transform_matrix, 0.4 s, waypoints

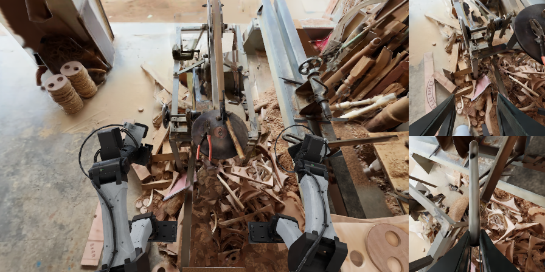R 295 -354 120, 62 -29 -73, -74 -52 -43, 12. L 259 258 228, 67 -19 -72, -26 -97 1, 50. Camera -89 41 923, 49 0 -87, 1 -100 1
right matrix: 0.252 -0.742 0.622 0.295 -0.806 -0.516 -0.290 -0.354 0.536 -0.428 -0.728 0.120; gripper: 0.012
left matrix: 0.693 -0.259 0.673 0.259 -0.179 -0.966 -0.187 0.258 0.698 0.009 -0.716 0.228; gripper: 0.050

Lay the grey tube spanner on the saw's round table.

right matrix: 0.594 -0.457 0.662 0.296 -0.618 -0.786 0.013 -0.188 0.514 -0.417 -0.749 0.181; gripper: 0.000
left matrix: 0.693 -0.258 0.673 0.259 -0.178 -0.966 -0.188 0.258 0.699 0.010 -0.715 0.228
